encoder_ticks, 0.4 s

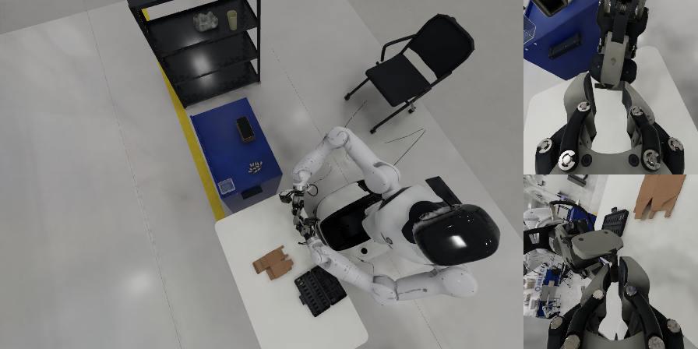R joints -56 -6 25 -92 31 -46 13, 369 -301 189, 53 80 -26, 29 -46 -84, 10. L joints 24 -95 -11 -56 79 -31 9, 374 -284 190, -5 -93 -35, -88 21 -42, 32. Camera 641 -246 1531, -15 -27 -95, -88 48 0
1406,1974,2328,996,2404,1520,2194,10,2327,967,1927,1412,2945,1697,2152,32

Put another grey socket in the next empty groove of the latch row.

1405,1975,2328,994,2399,1518,2188,25,2327,967,1928,1413,2947,1699,2155,21
